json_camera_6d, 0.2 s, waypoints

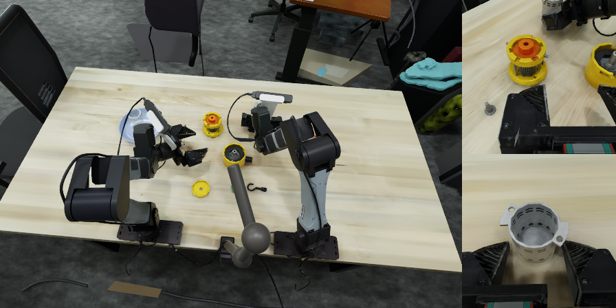R 124 -157 1045, 8 -50 86, 99 10 -3, 73. L -114 -47 895, 76 -29 58, 58 71 -40, 74. Camera 846, 2 -50 -87
{"right": {"position": [0.124, -0.157, 1.045], "rotation": [0.075, -0.861, -0.503, 0.994, 0.102, -0.028], "gripper": 0.073}, "left": {"position": [-0.114, -0.047, 0.895], "rotation": [0.302, -0.638, -0.709, 0.575, 0.715, -0.398], "gripper": 0.074}}

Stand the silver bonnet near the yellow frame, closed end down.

{"right": {"position": [0.124, -0.156, 1.055], "rotation": [0.078, -0.860, -0.505, 0.993, 0.111, -0.036], "gripper": 0.074}, "left": {"position": [-0.115, -0.048, 0.895], "rotation": [0.302, -0.635, -0.711, 0.577, 0.716, -0.394], "gripper": 0.075}}
